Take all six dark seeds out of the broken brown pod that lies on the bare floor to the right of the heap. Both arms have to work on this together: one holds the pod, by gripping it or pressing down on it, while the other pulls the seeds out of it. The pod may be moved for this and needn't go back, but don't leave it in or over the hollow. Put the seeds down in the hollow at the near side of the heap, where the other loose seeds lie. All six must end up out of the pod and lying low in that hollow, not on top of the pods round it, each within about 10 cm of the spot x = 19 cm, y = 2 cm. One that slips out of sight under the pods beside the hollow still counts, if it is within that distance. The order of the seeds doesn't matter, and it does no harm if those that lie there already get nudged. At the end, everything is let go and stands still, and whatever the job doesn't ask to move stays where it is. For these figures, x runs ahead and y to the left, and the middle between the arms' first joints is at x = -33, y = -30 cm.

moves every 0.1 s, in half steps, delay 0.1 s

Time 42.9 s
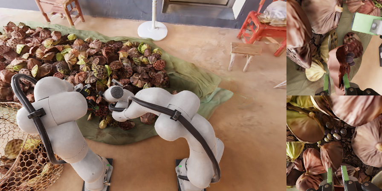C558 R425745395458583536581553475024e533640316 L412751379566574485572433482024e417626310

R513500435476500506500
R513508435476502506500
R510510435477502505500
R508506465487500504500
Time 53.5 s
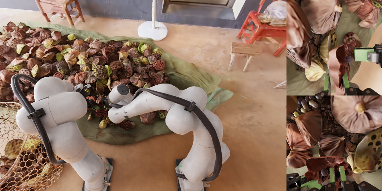C558 R427747382452586515579550464011e540638320 L412751379566574485571432482023e417626310

R497484552520502492490
R484500565526502492490
R484504568526502492490
R486510569526504489490
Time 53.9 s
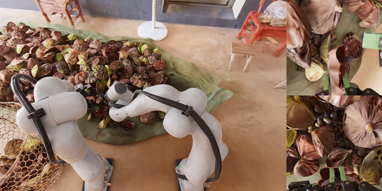C558 R426745394457585530581551472011e536639317 L412751379566574485572432482023e417626310

R480516563526504489490
R479528559526502492490
R482536559524502494490
R482538556523504492490
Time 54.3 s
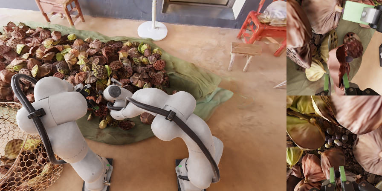C558 R423750407463581545584550480011e525646316 L412751379566574485572433482023e417626310

R477534555523504492490
R485520531516502496490
R491522528507500499490
R496522531506500497490
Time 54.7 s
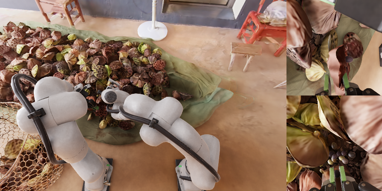C558 R419756414466577554586549484011e515655315 L412751379566574485572433482023e417626310

R489526535506500497490
R488520517
R493512513
R498510516
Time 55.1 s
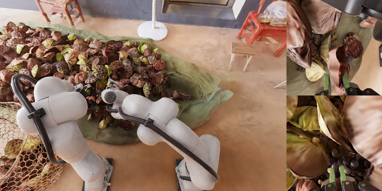C558 R418759419467576556586549485011e513660317 L412751379566574485572433482023e417626310

R498518516
R495516513
R494512511
R496512510
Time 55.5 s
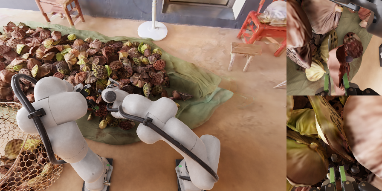C558 R417762421467576556586549485011e512662319 L412751379566574485572433482023e417626310

R496514510
R496512510
R496506507
R500504503
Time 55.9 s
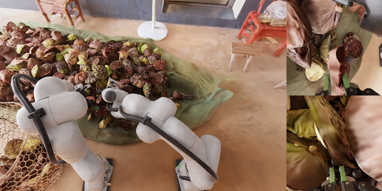C558 R417764423467576556586549485011e512664320 L412751379566574485572433482023e417626310

hold
hold
R500502500500500500514
R501502499500500500508
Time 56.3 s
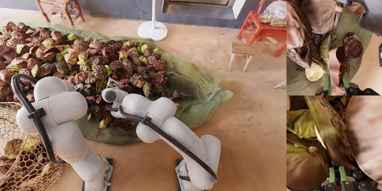C558 R417764423467576556586549485011e512664320 L412751379566574485572433482023e417626310

R503494494500500500508
R503488489
R508474476
R512466466
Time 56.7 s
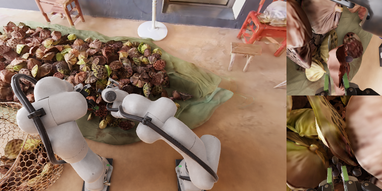C558 R417762421466576556586549485019e513661319 L412751379566574485572433482023e417626310

R517458457496502501500
R519458457491502503500
R522462454481502507500
R522466451474504508500
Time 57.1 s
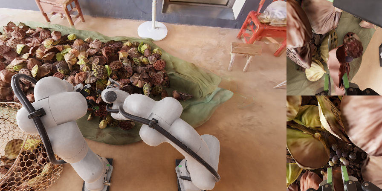C558 R420753411465578552584551480019e519651315 L412751379566574485572433482023e417626310

R522466451473502509505
R520466448474502508505
R513474441473502509500
R511476439471502511500
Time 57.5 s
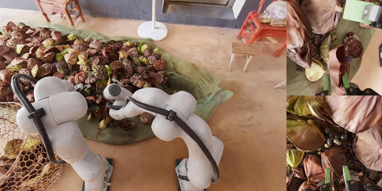C558 R424746400461584537580551468024e531642317 L412751379566574485572433482023e417626310

R504484438470502512500
R503492439470504512500
R498496463483502505500
R495502469486500505500
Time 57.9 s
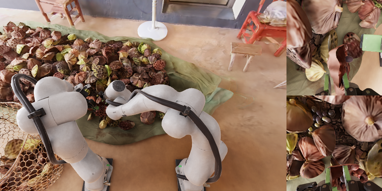C558 R424743389455587521575550457024e538638317 L412751379566574485572433482023e417626310

R492506466483502505500
R491506464484500507500
R492512486493500504500
R492518497
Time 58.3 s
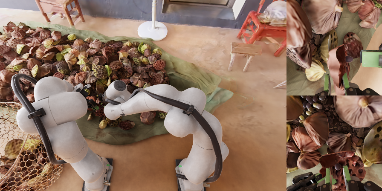C558 R422745383452587513573548452024e539638318 L412751379566574485572433482023e417626310

R490520504
R487514504
R490510504
R493512504
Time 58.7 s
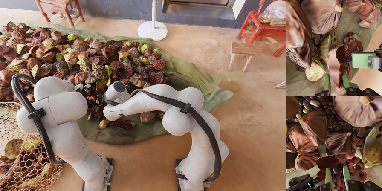C558 R421748383452587513573548452024e537640320 L412751379566574485572433482023e417626310

R493514504
R493510504
R494504503
hold
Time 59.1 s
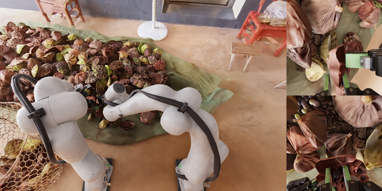C558 R420750383452587513573548452024e536641321 L412751379566574485572433482023e417626310

hold
hold
hold
hold
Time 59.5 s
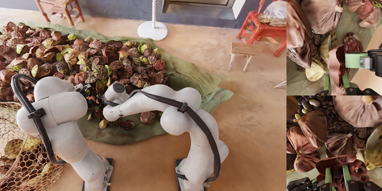C558 R420750384452587513573548452024e536641321 L412751379566574485572433482023e417626310

hold
R499502501500502500476
R499502501500502500476
R500502500500500500480
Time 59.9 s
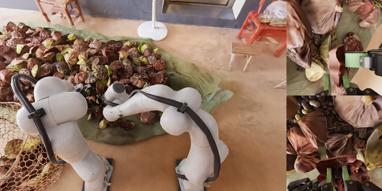C558 R419750384452587514573548451011e536641321 L412751379566574485572433482023e417626310

R499500501500500500489
R504492499500500500489
R509482497500500500489
R521466505503498497490
R528456512507498496490
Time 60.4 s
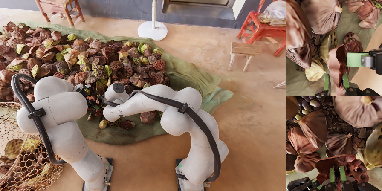C558 R421747384452586515573549452011e536640320 L412751379566574485571432482023e418626310

R526476539519498491490 L492502486500512503490
R517498558527498488490 L484504471500522503490
R501518568531498487490 L478506460500532503490
R497520569533496485490 L473508454501536501490
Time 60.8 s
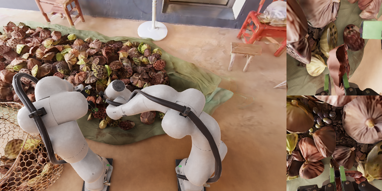C558 R424745395458586529578550463011e534640317 L409752373562575475569434471023e418626311

R490526565531498487490 L473508451500538500490
R484532559529498489490 L474506453500538500490
R479538559529498489490 L474506453499538501490
R479538559530498488490 L474506453500538503490
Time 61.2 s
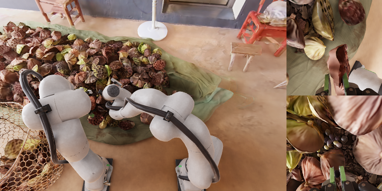C558 R422751408465582546584549477011e523648316 L404754363551575459558434452023e420627313

R479540553524500491490 L473508451501538501490
R480542552517500495490 L476508451501536501490
R487544556510500499490 L476508451501536501490
R487546553 L474508453501538501490
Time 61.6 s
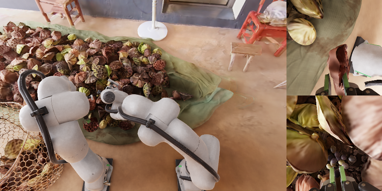C558 R418761419469576556587547484011e513659316 L399756353537576446542435437023e417626309

R492526527 L473508451501538501490
R494506508 L473510448501538501490
R499492496 L474512447501536501490
R503498497 L474514447501536501490
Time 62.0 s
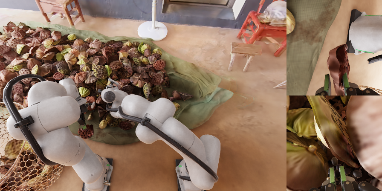C558 R416764422468576557586548485011e511665320 L393758342519576438522435427023e411624302

R504500499 L477518453501538501490
R504500499 L481522457501538501490e478500463
L483528459501538501490e488500473
L485532459501538501490
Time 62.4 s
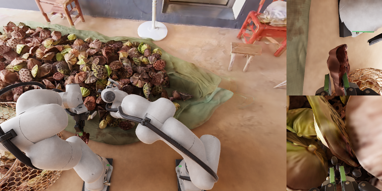C558 R417764422468576557586548484011e511664320 L389762332500576435500435424023e404624294

L490538460504534502490
L492536466504528502490
L494532473503522500490
L497516489500512500490
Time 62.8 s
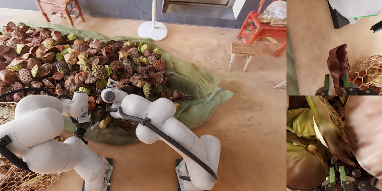C558 R417764422468576557586548484011e511664320 L387769324485577437484436425023e403624291

L497514491
L496514490
L498518486
L497514489
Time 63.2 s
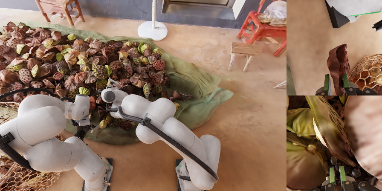C558 R417764422468576557586548484011e511664320 L387772322484576437483435426023e404624293

L497512491501502501490
L497512491
L497514491
L496512493
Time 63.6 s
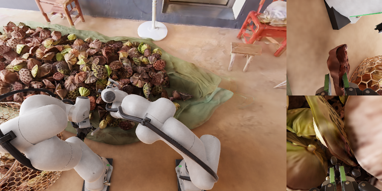C558 R417764422468576557586548484011e511664320 L386774320483576438482435426023e405624294

L499508496
hold
hold
hold
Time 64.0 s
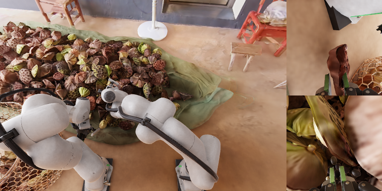C558 R417764422468576557586548484011e511664320 L386775319483576438482436426023e405624295

hold
R500500500500500500514 L499500501501502499522
R500498500500500500508 L499500501501502499522
R502494496500500500508 L500500500500500500522
R503490492 L501498499500500500514
